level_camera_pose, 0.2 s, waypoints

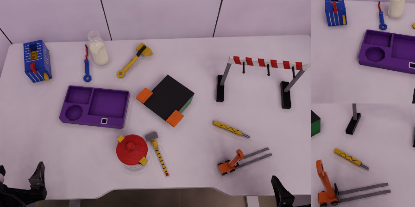R 289 591 108, -13 49 86, 99 2 14, 100. L -318 596 131, -8 51 86, 100 1 9, 82. Camera 850, -3 90 44, 100 3 0
R572648277487549586599502514100 L421649283492551586600501509082

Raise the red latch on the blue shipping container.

L418653290488554583599501514059
